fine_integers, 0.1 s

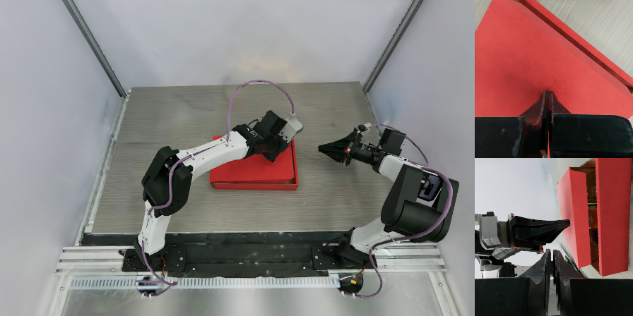R 328 -264 150, 57 79 -21, -14 -16 -98, 1. L 336 -108 104, 37 -54 -75, -82 -57 1, 0. Camera -112 24 853, 50 1 -87, -1 -100 -2
32793,-26416,15049,-17137,5725,-4346,142,33618,-10811,10444,23649,-12362,8810,0

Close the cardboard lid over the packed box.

32815,-26425,15067,-17137,5722,-4348,64,33602,-10819,10046,23702,-12385,8732,0
